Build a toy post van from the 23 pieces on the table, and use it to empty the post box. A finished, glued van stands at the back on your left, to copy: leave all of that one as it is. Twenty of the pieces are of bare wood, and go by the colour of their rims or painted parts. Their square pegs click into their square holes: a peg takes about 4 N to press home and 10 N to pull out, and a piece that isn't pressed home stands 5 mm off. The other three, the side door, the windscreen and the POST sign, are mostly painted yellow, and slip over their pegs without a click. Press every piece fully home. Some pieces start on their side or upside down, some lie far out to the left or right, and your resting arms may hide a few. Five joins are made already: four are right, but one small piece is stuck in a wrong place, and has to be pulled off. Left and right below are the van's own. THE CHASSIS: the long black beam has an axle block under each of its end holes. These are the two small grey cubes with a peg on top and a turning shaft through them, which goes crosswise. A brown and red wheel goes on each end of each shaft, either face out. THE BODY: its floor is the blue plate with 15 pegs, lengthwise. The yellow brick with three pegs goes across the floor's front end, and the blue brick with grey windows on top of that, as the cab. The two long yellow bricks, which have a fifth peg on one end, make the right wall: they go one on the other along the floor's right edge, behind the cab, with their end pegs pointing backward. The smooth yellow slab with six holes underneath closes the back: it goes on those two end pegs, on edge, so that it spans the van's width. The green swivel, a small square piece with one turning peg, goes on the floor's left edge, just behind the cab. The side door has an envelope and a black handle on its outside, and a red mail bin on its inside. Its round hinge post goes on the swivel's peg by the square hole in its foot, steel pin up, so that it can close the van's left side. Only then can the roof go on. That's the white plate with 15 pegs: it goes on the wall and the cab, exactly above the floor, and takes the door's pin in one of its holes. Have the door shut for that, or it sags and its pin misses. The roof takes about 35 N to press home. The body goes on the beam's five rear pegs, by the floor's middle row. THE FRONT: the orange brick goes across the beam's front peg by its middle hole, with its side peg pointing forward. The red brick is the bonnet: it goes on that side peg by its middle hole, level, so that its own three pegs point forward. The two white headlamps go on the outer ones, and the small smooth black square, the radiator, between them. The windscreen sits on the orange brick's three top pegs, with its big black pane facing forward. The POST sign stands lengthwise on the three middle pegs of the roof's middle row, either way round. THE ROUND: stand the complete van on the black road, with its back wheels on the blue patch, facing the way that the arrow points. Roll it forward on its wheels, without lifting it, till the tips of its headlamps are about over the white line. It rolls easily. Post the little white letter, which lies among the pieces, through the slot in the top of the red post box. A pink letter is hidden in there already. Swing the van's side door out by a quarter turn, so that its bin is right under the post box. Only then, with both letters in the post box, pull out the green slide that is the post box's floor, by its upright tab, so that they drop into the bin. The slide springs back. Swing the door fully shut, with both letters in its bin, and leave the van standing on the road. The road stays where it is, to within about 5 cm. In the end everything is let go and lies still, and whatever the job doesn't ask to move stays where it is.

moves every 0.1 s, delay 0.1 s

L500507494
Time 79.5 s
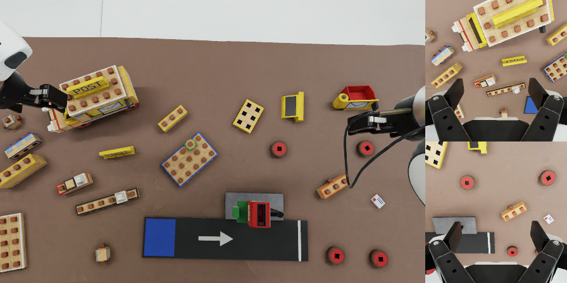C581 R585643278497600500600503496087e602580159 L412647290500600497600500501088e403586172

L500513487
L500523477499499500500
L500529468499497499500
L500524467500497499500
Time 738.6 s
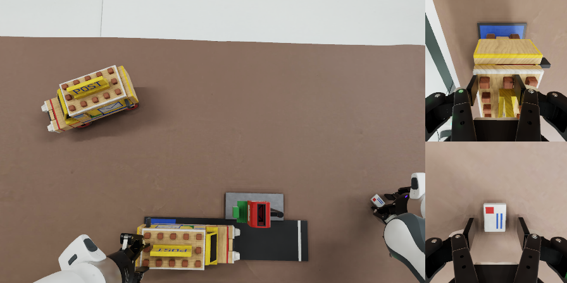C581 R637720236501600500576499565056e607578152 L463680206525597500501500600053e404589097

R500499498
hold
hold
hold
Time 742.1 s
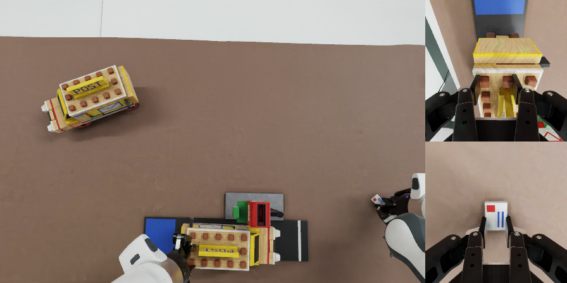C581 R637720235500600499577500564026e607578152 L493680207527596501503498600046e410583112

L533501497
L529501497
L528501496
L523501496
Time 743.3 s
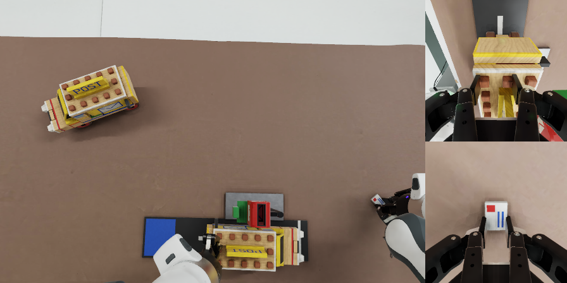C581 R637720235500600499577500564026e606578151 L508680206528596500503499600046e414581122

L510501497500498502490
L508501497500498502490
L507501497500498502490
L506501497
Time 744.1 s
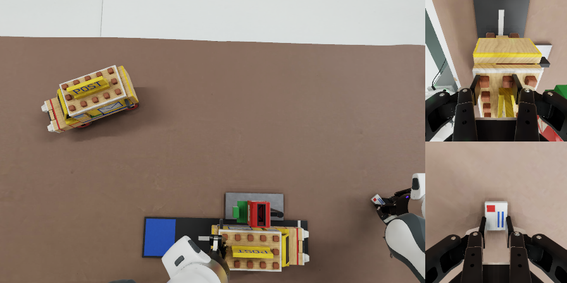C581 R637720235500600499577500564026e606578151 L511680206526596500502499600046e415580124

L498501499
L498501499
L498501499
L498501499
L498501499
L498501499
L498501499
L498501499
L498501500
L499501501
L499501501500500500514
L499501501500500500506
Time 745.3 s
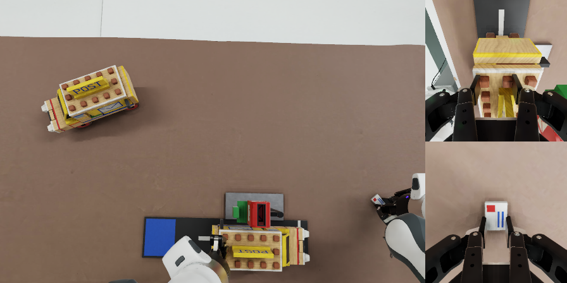C581 R637720235500600499577500564026e606578151 L512680206526596500502499600046e415580124

L499501501500500500506
hold
hold
hold
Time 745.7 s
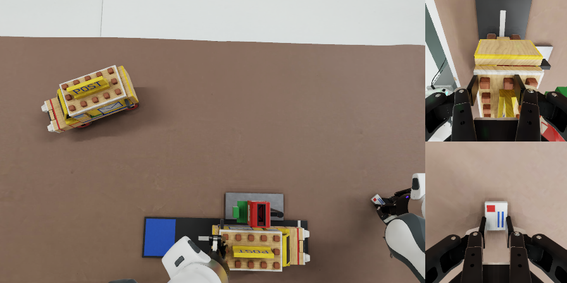C581 R637720235500600499577500564026e606578151 L511680206526597500500500600052e415580124

hold
hold
hold
hold
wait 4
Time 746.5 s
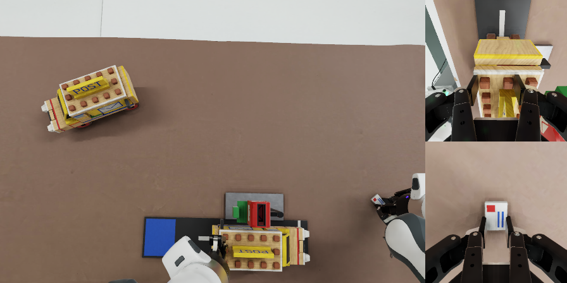C581 R637720235500600499577500564026e606578151 L511680206526597500502500600052e415580124

hold
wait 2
R500490501 L497491500
R500480501 L495482500
R495462501500502502490 L482471503
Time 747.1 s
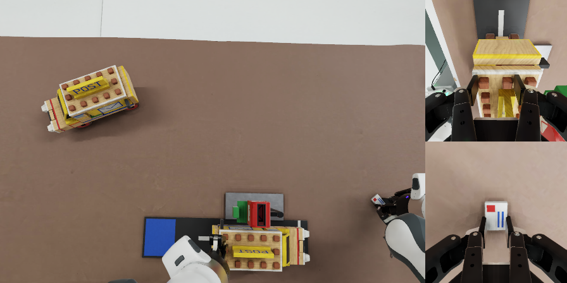C581 R637719235501600500577500564026e606578150 L511680206526596500502499600052e415580124

R490446501500504503490 L469461504
R485440501500508505490 L459458505500500501500
R481440500500511507490 L455458505501499502500
R478445499499513508490 L455463501
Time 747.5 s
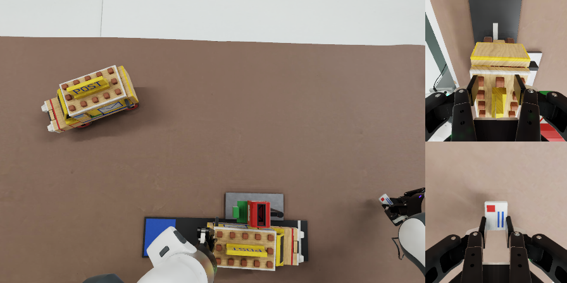C581 R635704236497600500581502558026e601577141 L501674212525597499502501600052e413581121

R477453499499514509490 L454470498502500503500
R477458500498515510490 L451476499502500503500
R478462501498515510490 L450478499501500504500
R480463501498515511490 L450479499501500504500
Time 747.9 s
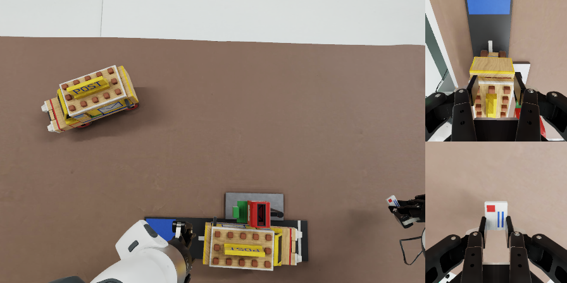C581 R630693235491600500588508546026e596577134 L490669215523597499502500600052e411582116

R481464501498515511490 L450479500501500504500
R482464501498515511490 L450479500501500504500
R483465500497515511490 L450480500501499504500
R483465500497515511490 L450479499501499504500
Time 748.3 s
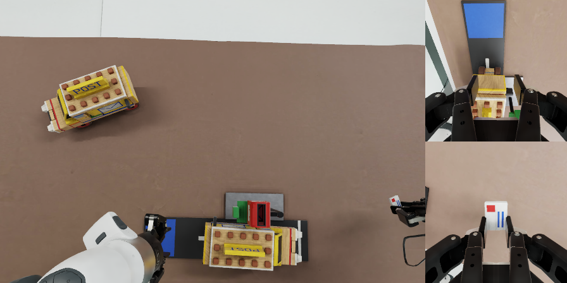C581 R625684235482598500593517532026e595578130 L475667219519598499502500600052e410582113

R484466500496514511490 L451479499501500504500
R485466500496514511490 L452479499501500504500
R485467500496515511490 L452479499501500504500
R485467500496515511490 L453480499500500504500
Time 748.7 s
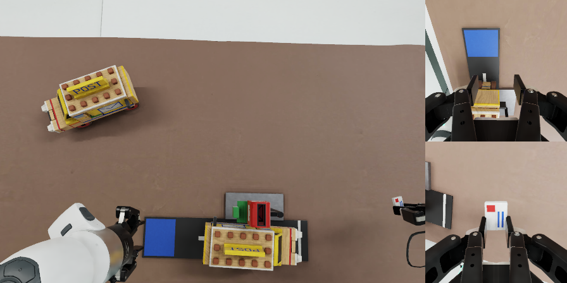C581 R620674235472596500595527514026e594578128 L459664223514599500502500600052e409583111

R485468499495515511490 L453480498500500504500
R484469499495514511490 L453479499500500504500
R484470499495514511490 L455478499501500504500
R483471499494514511490 L455477500501500503500
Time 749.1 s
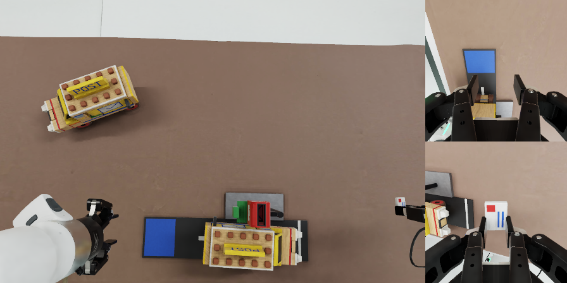C581 R616667235465594501594535500026e594578127 L446662226509600500502500600052e409583111

R482471499494514512490 L456476500501500503500
R482472499494514512490 L456475500500500503500
R481473499493514511490 L456475500500499503500
R480474498493514511490 L456475501500499503500
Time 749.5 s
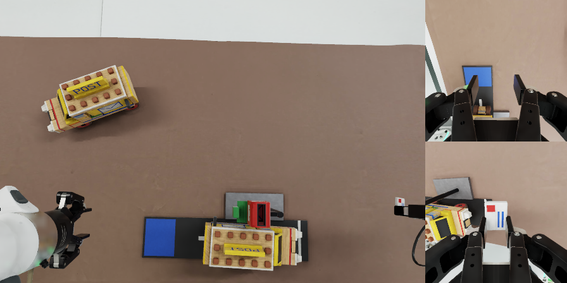C581 R610660235456590501588544482026e593578127 L430660230505600500502500600052e410583111

R479475498493514511490 L457476501
R478476498493513511490 L458477502500500502500
R478477498492513511490 L458477503499500502500
R478478498492513511490 L459478504
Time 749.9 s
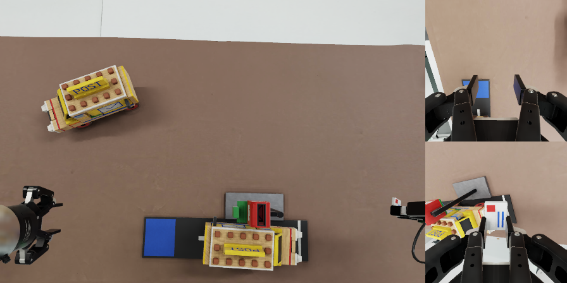C581 R604656235449586501581549468026e593579126 L417657232502600501502499600052e410583112

R475479498491514512490 L459479506498500501500
R473480498490514512490e503500494 L459480508
R475483498491512511490e503500494 L465482507
R470484498490513512490 L479485504
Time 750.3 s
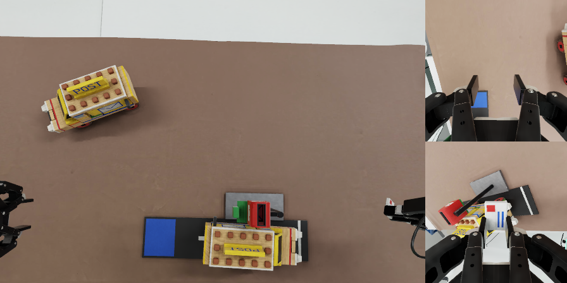C581 R598652235441580501570553452026e593579125 L403654235499600502502498600052e409582113

R465485497488514513490 L492487501
R460487496486515514490 L501488498
R457490495485516515490 L503488496
R455492494484515515490 L503488496
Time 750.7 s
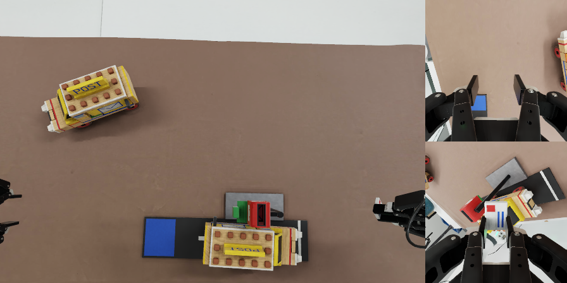C581 R588649236432573501555553436026e593579125 L399653237500600501502499600052e409581116

R454494493484515515490 L503488495
R454494493483514514490 L503489497
R454494493483514514490 L502493498
R453494493482514514490 L502497499
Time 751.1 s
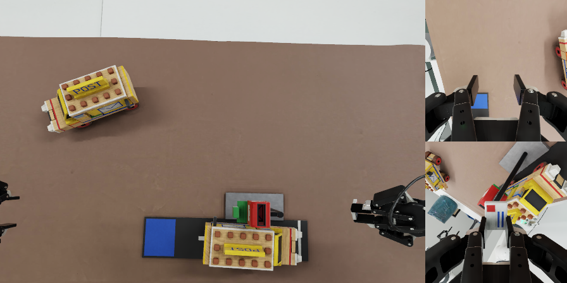C581 R574648235422562501534545418026e591579124 L399650236500600500502500600052e409581116

R452494493482513515490
R451495494482513514490
R450495495482512514490
R449496496482511513490
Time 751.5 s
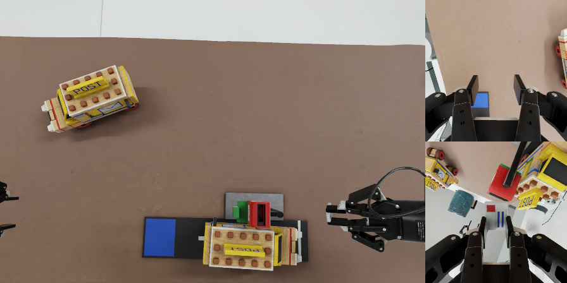C581 R561647234414552501519533408026e590580123 L399650236500600500502500600052e409581116

R449496496482511513490
R461496496486508510490
R461495496487507509490
R459494497487507509490
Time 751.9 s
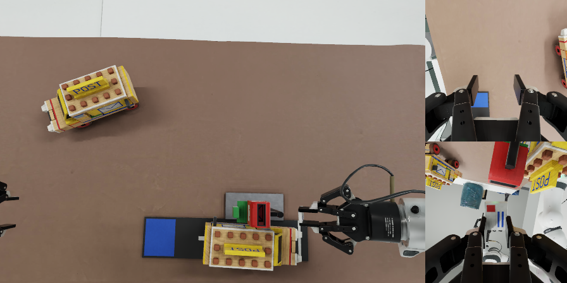C581 R547648234409542501507517402026e590580122 L400650236500600500502500600052e408581116

R457493497488507509490
R458499497490505507490
R463503496492504506490e508499498
R469505497494503505490e508498500
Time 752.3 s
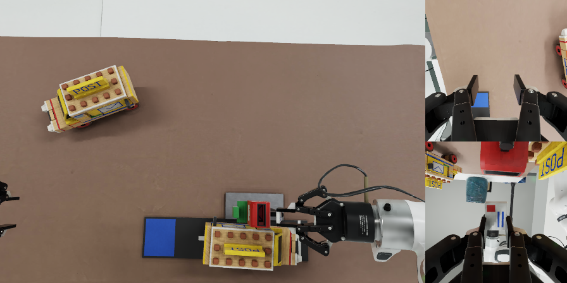C581 R534648233406535502500504400026e590580121 L400650236500600499502501600052e408581116

R474504498495502505490
R480502500497501504490
R487504502498501504490
R493505503498500503490
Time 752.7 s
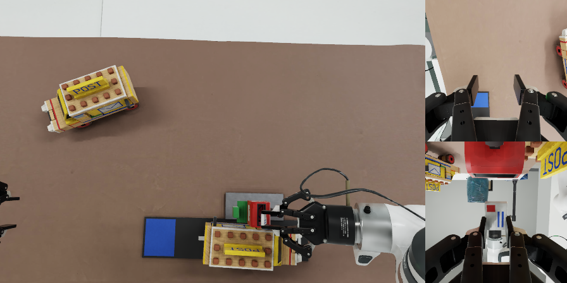C581 R529651232406534502498501400026e590580121 L400650236500600499502501600052e408581116

R496506503499500503490
R496506504499500503490
R496507504500500503490
R496507503501499503490
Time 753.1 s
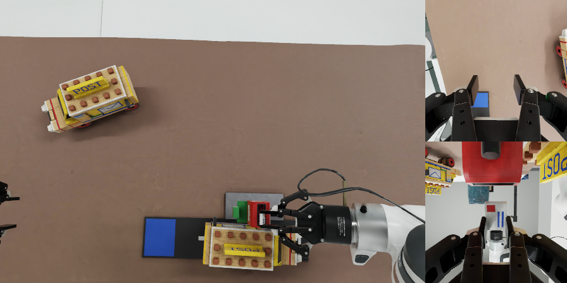C581 R529654232406534503497499400026e590580122 L400650236500600499502501600052e408581116

R496506503501499503490
R496503503502499503490
R495500504502499503490
R495498504502499503490
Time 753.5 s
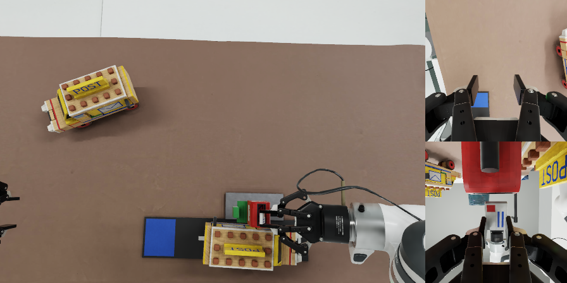C581 R529656232406534502497498400026e591579123 L400650236500600499502501600052e408581116

R495497504502499503490
R495497504502499503490
R495497503501499503490
R496498503
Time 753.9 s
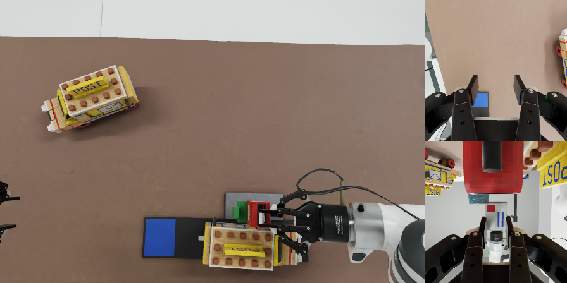C581 R529656232405532502497500400026e591579124 L400650236500600500502500600052e408581116

R498497503
R500497503
R501497502
R501498501
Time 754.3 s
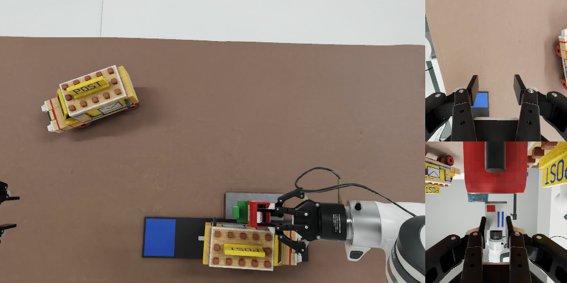C581 R528655233405531502498500400026e592579125 L400650236500600500502500600052e408581116

hold
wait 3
R502505498501500500490
R503509497
R503510497
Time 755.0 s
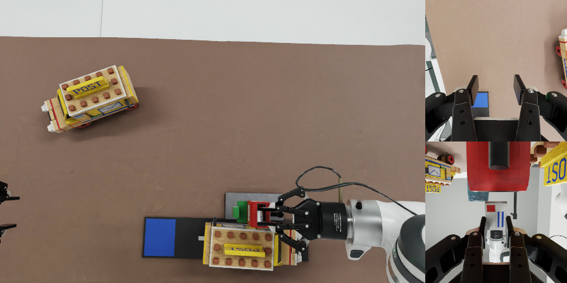C581 R528655233405531502498500400026e592579126 L400650236500600500502500600052e408581116

R504512497
R505513498
R505513499
R505511499
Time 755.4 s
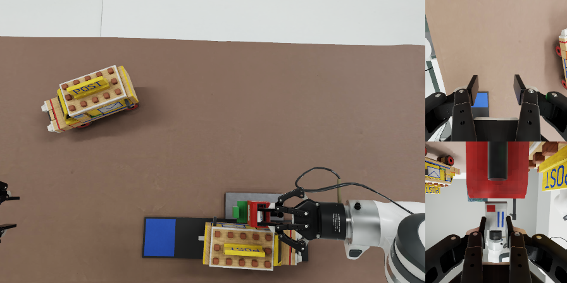C581 R529658233405530502498501400026e593579127 L400650236500600500502500600052e408581116

R505511499
R506511499
R505510499
R505508499
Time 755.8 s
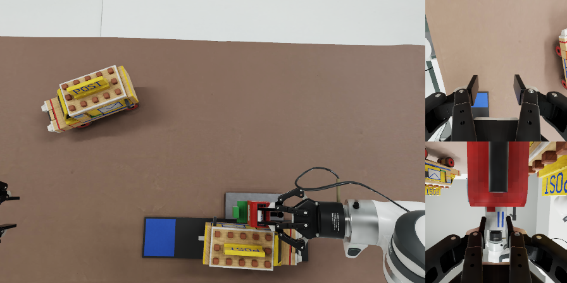C581 R529659233405530502498501400026e593578128 L400650236500600500502500600052e408581116

R504506499
R504504499
R504504499
R504504499
R504503499
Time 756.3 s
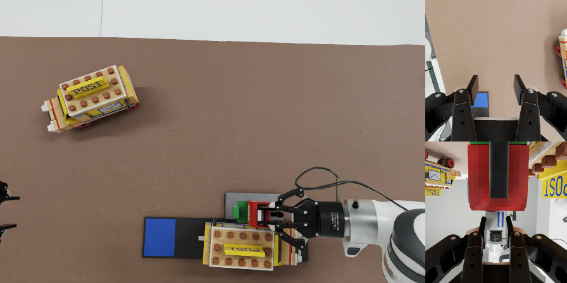C581 R529660233405530502498500400026e593578129 L400650236500600500502500600052e408581116

R503502499
R503501499
hold
hold
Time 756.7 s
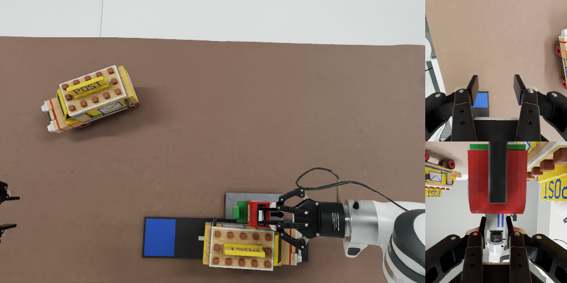C581 R530661233405530503497500400026e593578129 L400650236500600500502500600052e408581116

hold
R500499499500500500526
R500499499500500500526
R500499499500500500526
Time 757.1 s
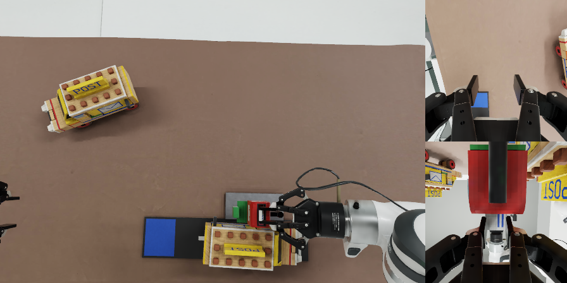C581 R530661233405530503497500400033e593578129 L400650236500600500502500600052e408581116

R500499499500500500519
R499499498500500500507
R498499497
R498499497
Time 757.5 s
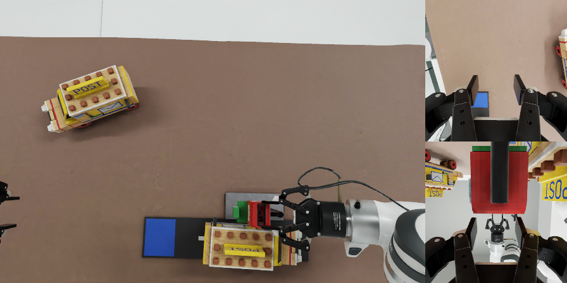C581 R531661233405530503497500400052e593578129 L400650236500600500502500600052e408581116

R498499498
R499499499
hold
hold
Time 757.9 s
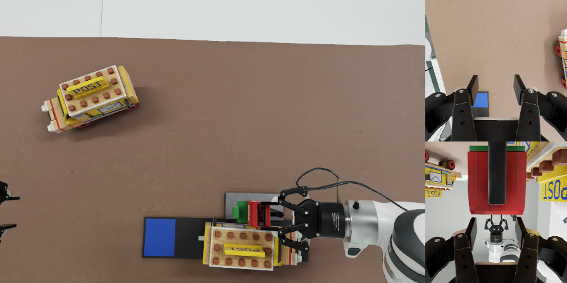C581 R530661233405530503497500400052e593578129 L400650236500600500502500600052e408581116

hold
hold
hold
hold
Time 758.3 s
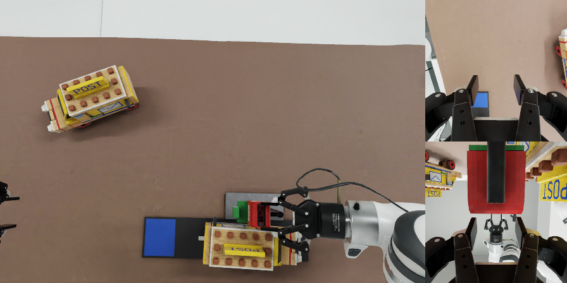C581 R530661232405530503497501400052e593578128 L400650236500600500502500600052e408581116

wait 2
R509497500
R518494500
R519480500501496496477
R517468499502492492477
R501461500503487487479
R487459502504483484494
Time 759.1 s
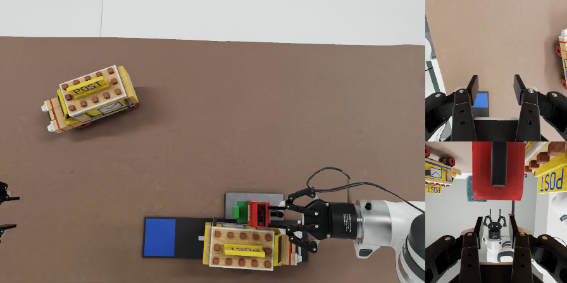C581 R534656232405532501500503400032e592579127 L400650236500600500502500600052e408581116

R476467504504480483500
R470476505503478483500
R467487507502477484500
R467494511501475486500
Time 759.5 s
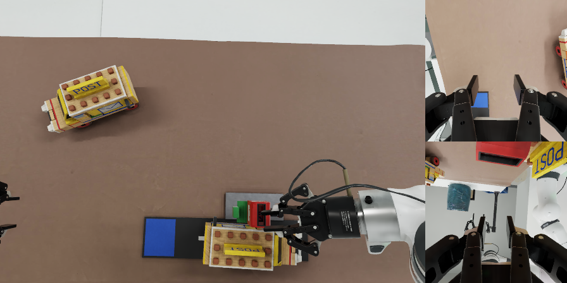C581 R526644231414549485521508403029e591579127 L400650236500600500502500600052e408581116

R467500514499474489500
R468503517497474491500
R470509519496473492500
R471513519496473493500
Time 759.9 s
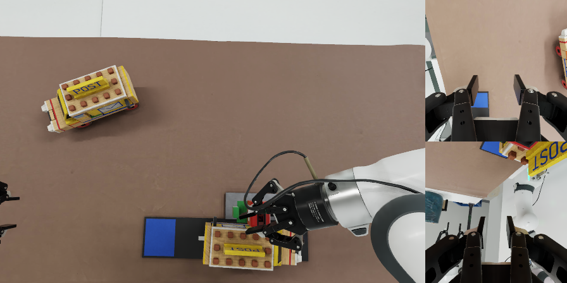C581 R518643230425558469542506410029e593578137 L400650236500600500502500600052e408581116

R473518519495473495500
R475521519494473496500
R478526519493473497500
R481529519492473498500
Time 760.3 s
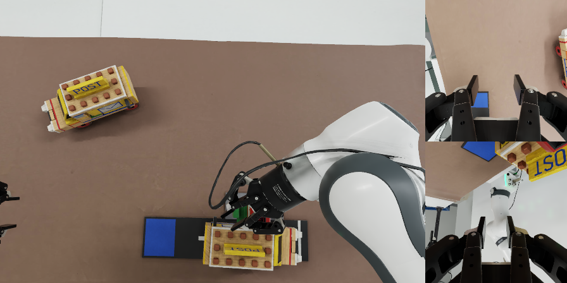C581 R509648231442561447568500426029e596581161 L400650236500600500502500600052e408581116

R482532519491474499500
R484535520491474500500
R485538520490475501500
R486541519490475502500
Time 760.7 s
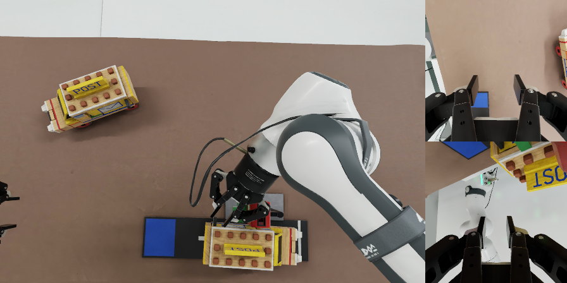C581 R506654231456557431583496444029e597589180 L400650236500600500502500600052e408581116

R486544519489476504500
R487547519488477505500
R487552518487478506500
R488556518487478507500
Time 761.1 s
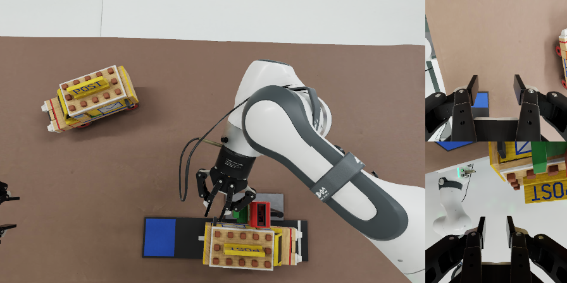C581 R503663231475544414595494469029e590609200 L400650236500600500502500600052e408581116

R489563517486480507500
R490565515487483506500
R492561514490487505500
R497557510494492503500
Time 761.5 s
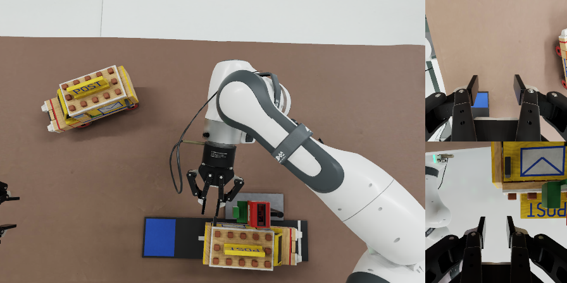C581 R502672232488530405599498487029e582629211 L400650236500600500502500600052e408581116

R502551507498496501500
R506543503
R509535501502498499500
R508529500502498498500e499505501
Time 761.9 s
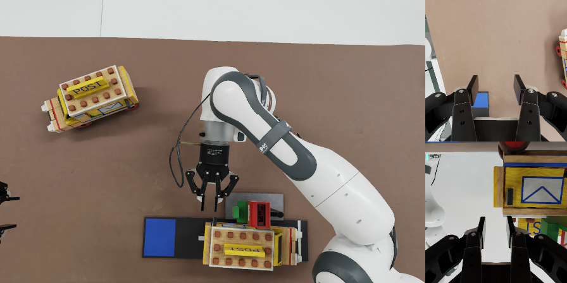C581 R502681233492524403600502492029e576645213 L400650236500600500502500600052e408581116

R508529498502498498500
R509530496502498497500
R510529495502498497500
R511529495503499496500
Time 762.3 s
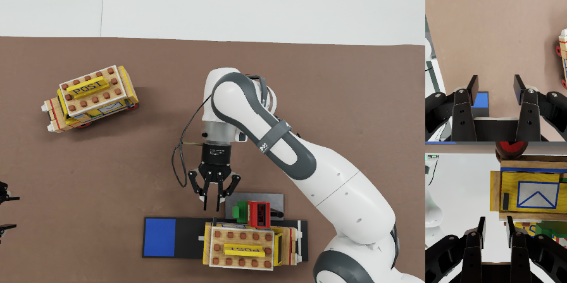C581 R503683233492523403600503493029e577644213 L400650236500600500502500600052e408581116

R511529495503499496500
R510528496503499496500
R508526497504499497500
R506526498504500497500
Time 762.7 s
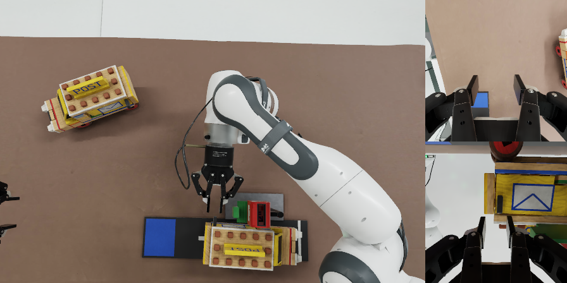C581 R505684232493522403600503493029e579642214 L400650236500600500502500600052e408581116

R504526499504500497500
R504526499504499496500
R504526500503499496500
R502522499502499497500
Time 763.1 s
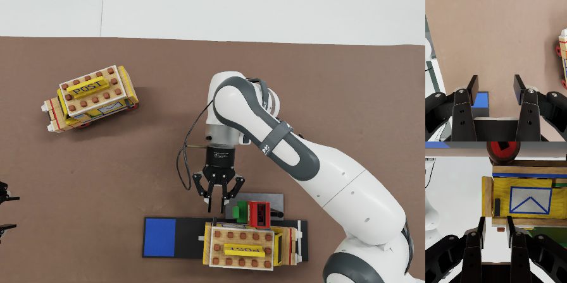C581 R506685232493524403600502493029e580640214 L400650236500600500502500600052e408581116

R500515499
R498508500
R497503500
R497501501
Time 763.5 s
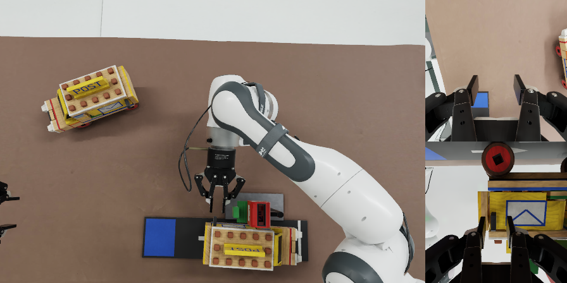C581 R507690231494525403600500494029e580640214 L400650236500600500502500600052e408581116

R498500502
R499500503
R500500503
R500500503
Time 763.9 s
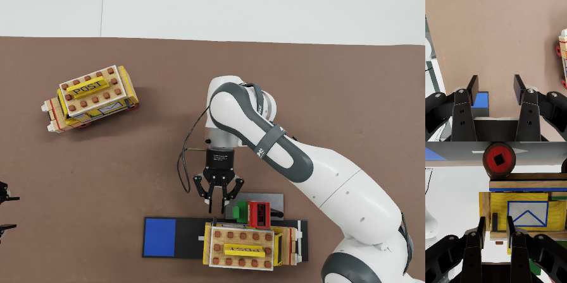C581 R506690231494526404600500494029e579640213 L400650236500600500502500600052e408581116

hold
hold
hold
hold
